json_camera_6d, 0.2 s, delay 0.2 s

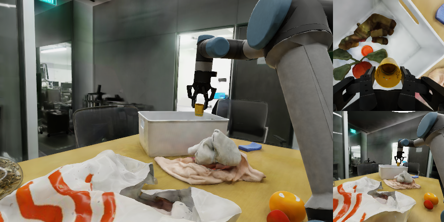R 152 -26 975, -7 97 21, 89 16 -42, 44. Camera 301, 4 -99 -12
{"arm": {"position": [0.152, -0.026, 0.975], "rotation": [0.441, -0.162, 0.882, 0.895, 0.155, -0.419], "gripper": 0.044}}

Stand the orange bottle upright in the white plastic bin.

{"arm": {"position": [0.165, 0.059, 1.005], "rotation": [0.438, -0.121, 0.891, 0.897, 0.116, -0.426], "gripper": 0.004}}
